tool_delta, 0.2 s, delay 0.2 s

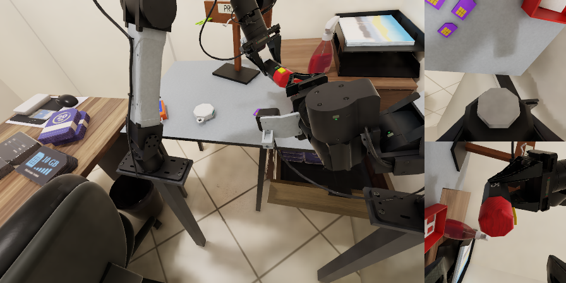R 149 260 358, -4 10 99, -26 -96 8, 77. L 127 273 513, 38 84 -39, 92 -32 22, 40. Camera 438, -10 73 68, 99 14 0

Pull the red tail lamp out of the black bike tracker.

R500482521503500490501 L497495509503496495460
